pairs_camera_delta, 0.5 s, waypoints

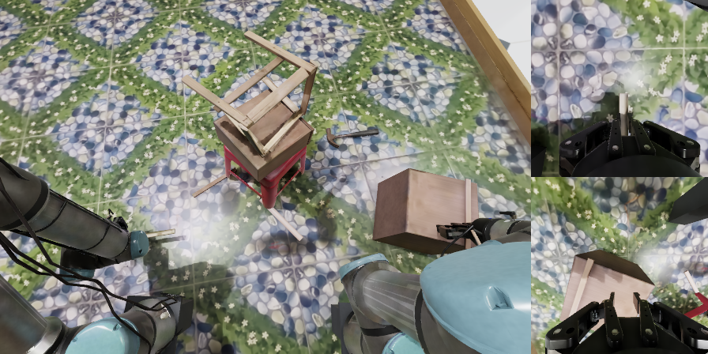R 547 152 729, -2 10 99, -99 12 -3, 41. L -535 237 948, 1 37 93, -15 -92 37, 17. Camera 1056, -1 -36 -93

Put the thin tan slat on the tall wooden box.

R: position x=-198 y=+0 z=+32 rotation rx=-0.7 ry=-15.6 rz=-40.8 grip=+6 | L: position x=+188 y=-23 z=-27 rotation rx=-0.7 ry=+1.5 rz=+4.4 grip=-16
